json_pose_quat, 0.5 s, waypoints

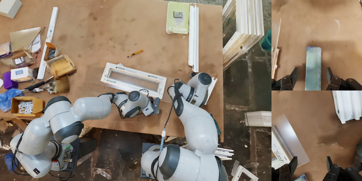R 432 -495 169, -1 1 -100, -61 -79 0, 66. L 332 -297 37, -7 -40 -91, -98 18 -1, 64. Camera 172 -177 1253, 24 1 -97, 8 -100 1
{"right": {"position": [0.432, -0.495, 0.169], "rotation": [0.001, -0.946, 0.324, 0.007], "gripper": 0.066}, "left": {"position": [0.332, -0.297, 0.037], "rotation": [0.159, 0.624, -0.752, 0.137], "gripper": 0.064}}

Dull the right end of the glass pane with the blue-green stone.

{"left": {"position": [0.376, -0.258, 0.089], "rotation": [0.133, 0.742, -0.648, 0.111]}}
